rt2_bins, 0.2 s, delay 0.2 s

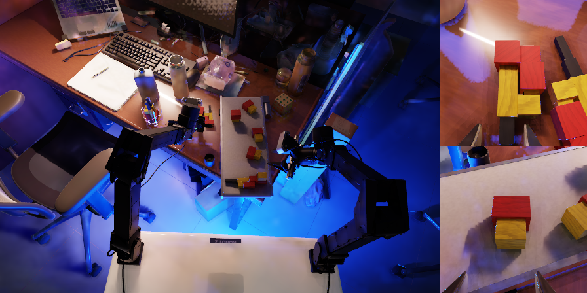R 321 -153 74, 23 81 -54, 96 -27 0, 49. L 510 146 18, 74 -6 -67, -8 -100 -1, 32. Camera -137 27 897, 52 1 -86, 4 -100 1

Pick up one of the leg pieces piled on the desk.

0 128 128 128 127 128 128 110 128 128 127 128 127 128 255
